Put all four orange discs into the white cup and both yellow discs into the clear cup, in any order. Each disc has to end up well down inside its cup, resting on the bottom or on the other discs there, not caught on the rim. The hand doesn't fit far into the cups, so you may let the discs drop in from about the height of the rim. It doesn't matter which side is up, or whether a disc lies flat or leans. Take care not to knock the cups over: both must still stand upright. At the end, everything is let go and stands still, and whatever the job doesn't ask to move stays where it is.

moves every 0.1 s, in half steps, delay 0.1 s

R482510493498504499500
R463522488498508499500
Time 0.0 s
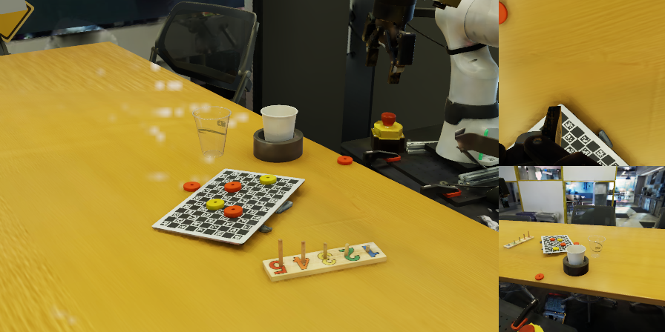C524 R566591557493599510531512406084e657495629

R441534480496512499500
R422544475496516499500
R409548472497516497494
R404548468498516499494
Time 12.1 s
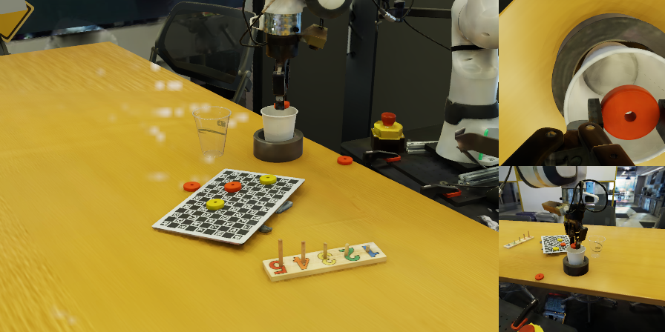C524 R521625622500600500484500401037e620494626

R494502495
R495504496
R498504496
R498504499
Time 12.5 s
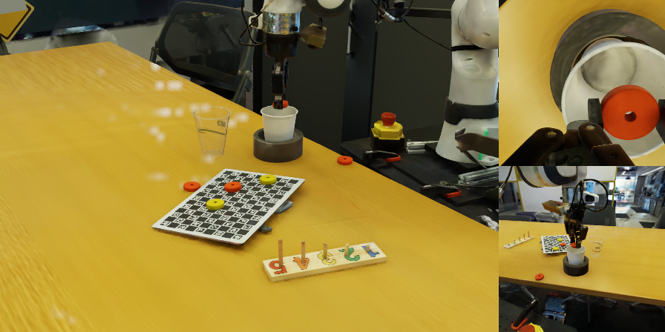C524 R520625622500600500485500401037e619494626

hold
hold
hold
hold
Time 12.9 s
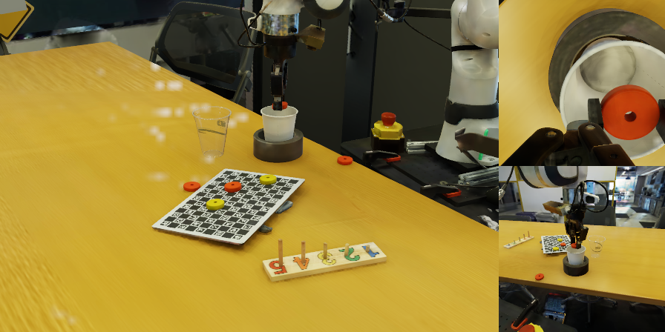C524 R520626622500600500485500401037e618494626

hold
R503498500500502500531
R503498500500502500531
R503498500500502500531
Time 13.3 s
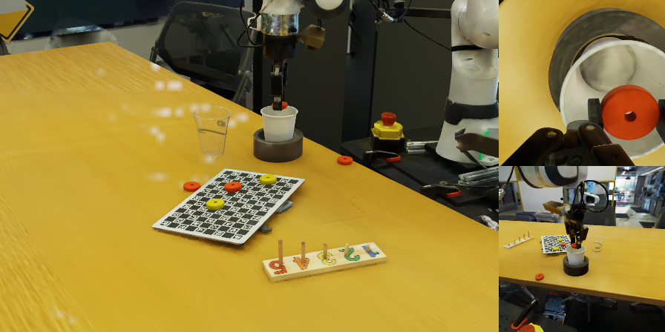C524 R519626622500600500485500401041e618494626

R503498500500502500524
R503498500500502500515
R503498500500502500506
hold
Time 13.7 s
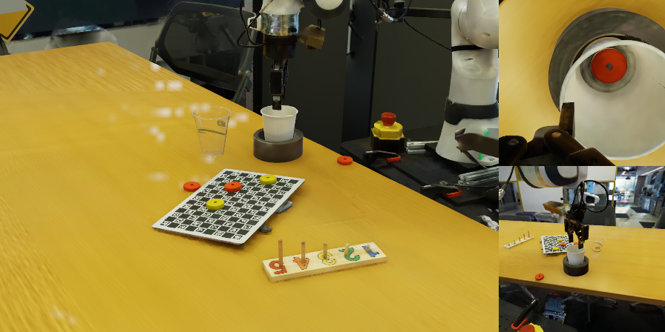C524 R519626622500600500485500401069e618494626

hold
hold
hold
hold
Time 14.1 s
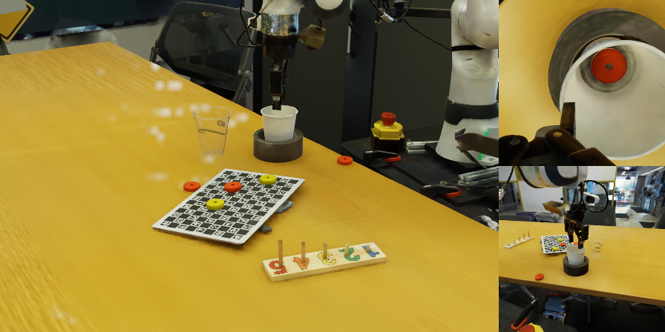C524 R519626622500600500484500401068e618494626

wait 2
R513480497
R522464492
R545464483
R567470472
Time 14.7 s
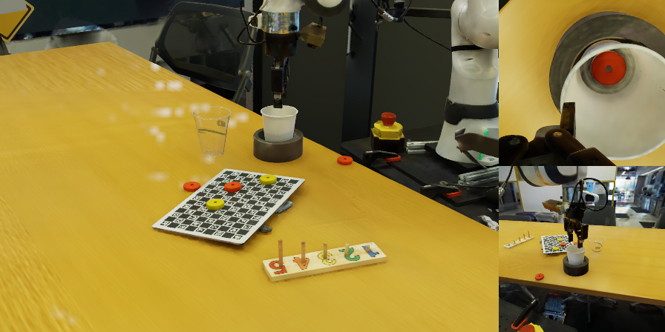C524 R521624621501600500484500401068e621494625

R585490466
R596508465
R597524466
R592532469
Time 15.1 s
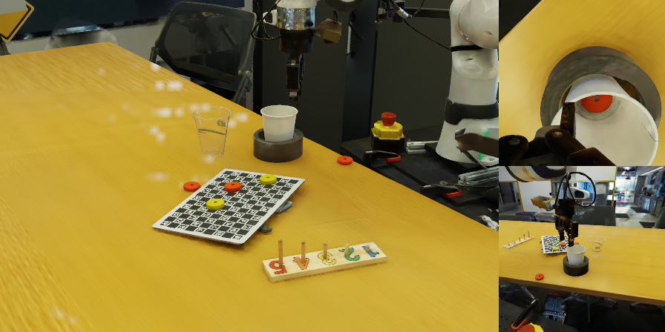C524 R531622617502600499484500401068e630492625

R584540470
R579544469501498506500
R575550471502498507500
R572552471502500507500
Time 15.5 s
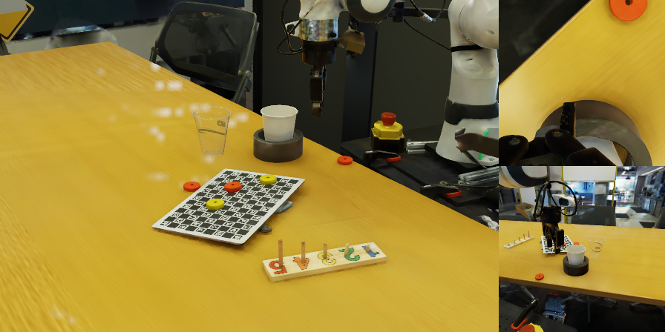C524 R543628612503600499484500401068e636492624

R566558473502500507500
R559556476
R542544483
R531542487
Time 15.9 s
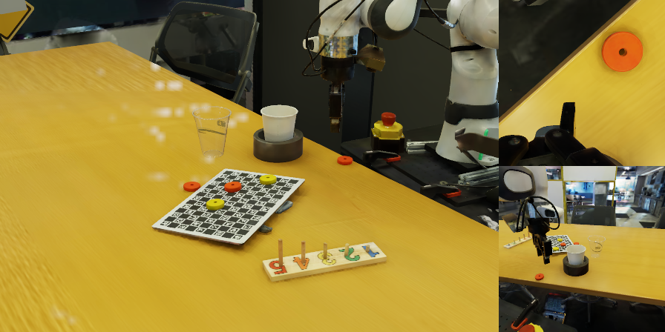C524 R553636608502600500484501401068e638492623

R522538489
R516538490
R513538487
R510534488
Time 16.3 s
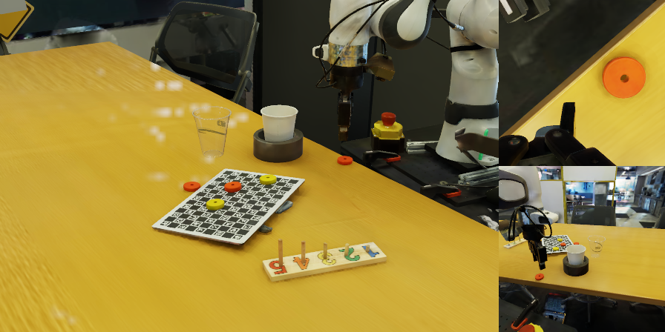C524 R558640607501600501484501401068e638492623

R504532488
R502532488
R500532490
R500532490
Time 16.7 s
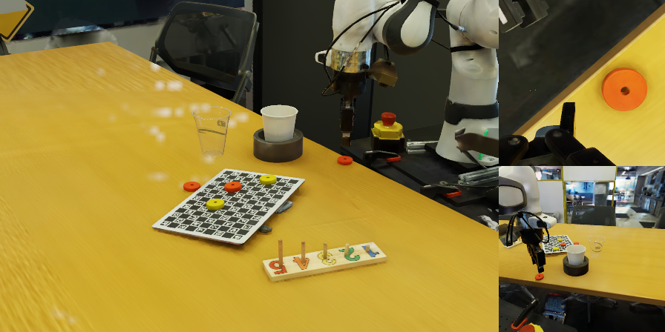C524 R559643607501600501484501401068e635492623

R502530491
R499524492
R498518493
R497514495
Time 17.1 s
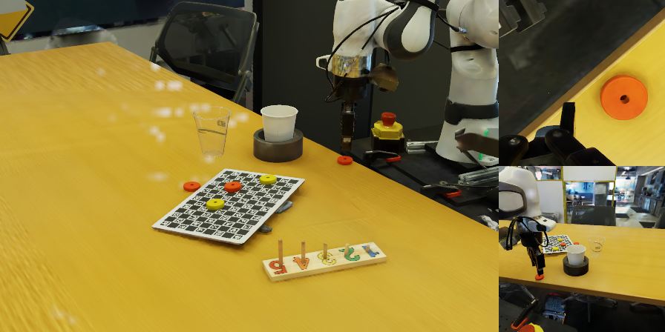C524 R559646606501600500483500401068e632492622

R497510495
R497510495
R497510497
R500508500
